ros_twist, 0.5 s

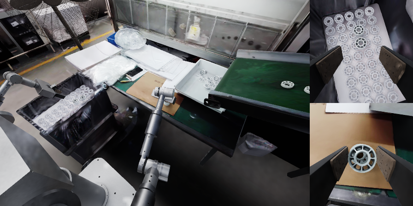R 728 -86 59, 57 9 -82, 17 -98 1, 46. L 280 585 67, 49 -9 -87, -17 -99 0, 63. Camera 150 -406 814, 51 38 -77, 60 -80 0

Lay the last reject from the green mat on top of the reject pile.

right_twist: {linear: {x: 0.016, y: 0.009, z: -0.025}, angular: {x: -0.01, y: 0.01, z: 0.01}}
right_gripper: {position: 0.066}
left_twist: {linear: {x: 0.000, y: 0.000, z: 0.000}, angular: {x: 0.00, y: 0.00, z: 0.00}}
left_gripper: {position: 0.064}
